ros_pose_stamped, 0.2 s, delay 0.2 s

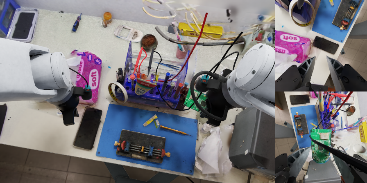R 345 -144 242, 15 16 -98, 97 -21 11, 55. L 285 240 140, 0 0 -100, -93 -38 0, 32. Camera 121 2 790, 38 7 -92, 18 -98 0
right_pose: {position: {x: 0.3451, y: -0.1443, z: 0.2425}, orientation: {x: -0.769, y: -0.629, z: -0.107, w: 0.015}}
right_gripper: {position: 0.0551}
left_pose: {position: {x: 0.2854, y: 0.2399, z: 0.1400}, orientation: {x: -0.830, y: 0.558, z: -0.001, w: 0.002}}
left_gripper: {position: 0.0319}

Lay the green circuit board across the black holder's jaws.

right_pose: {position: {x: 0.3285, y: -0.0823, z: 0.1700}, orientation: {x: -0.752, y: -0.657, z: -0.055, w: -0.009}}
right_gripper: {position: 0.0440}
left_pose: {position: {x: 0.2853, y: 0.2398, z: 0.1401}, orientation: {x: -0.830, y: 0.557, z: -0.002, w: 0.002}}
left_gripper: {position: 0.0324}
